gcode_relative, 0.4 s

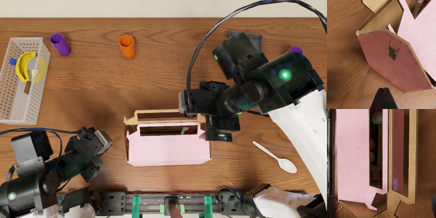R 213 -65 277, -3 39 -92, 100 4 -2, 91. L 157 182 198, 48 -56 -67, -76 -65 0, 0. Camera 61 33 788, 33 -1 -94, 0 -100 1

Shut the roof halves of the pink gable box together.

T1 G91 G1 X-1.5 Y7.2 Z-15.6 A0.1 B0.1 C-0.3 S92.0
T2 G91 G1 X0.0 Y0.0 Z0.0 A-0.1 B0.2 C0.1 S0.0
